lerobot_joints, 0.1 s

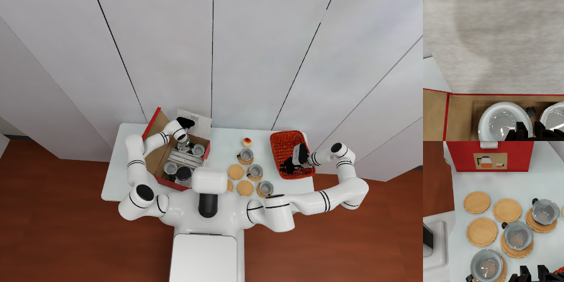R joints 20 46 -126 -68 131 73 -100, 288 -357 194, 10 49 -86, 98 -19 0, 17. L joints -59 -92 140 63 -64 -61 -36, 438 149 65, 24 -6 -97, -26 -97 -1, 18. Camera -180 -20 1355, 46 3 -89, 7 -100 1
{"right_j1.pos": 20.0, "right_j2.pos": 45.9, "right_j3.pos": -125.5, "right_j4.pos": -67.6, "right_j5.pos": 130.8, "right_j6.pos": 73.1, "right_j7.pos": -99.7, "right_grip.pos": 28, "left_j1.pos": -59.1, "left_j2.pos": -92.0, "left_j3.pos": 140.2, "left_j4.pos": 63.2, "left_j5.pos": -64.0, "left_j6.pos": -61.1, "left_j7.pos": -35.8, "left_grip.pos": 29}

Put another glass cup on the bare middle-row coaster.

{"right_j1.pos": 20.0, "right_j2.pos": 45.9, "right_j3.pos": -125.5, "right_j4.pos": -67.6, "right_j5.pos": 130.8, "right_j6.pos": 73.1, "right_j7.pos": -99.7, "right_grip.pos": 29, "left_j1.pos": -58.4, "left_j2.pos": -94.1, "left_j3.pos": 140.9, "left_j4.pos": 60.4, "left_j5.pos": -63.2, "left_j6.pos": -59.0, "left_j7.pos": -34.8, "left_grip.pos": 27}
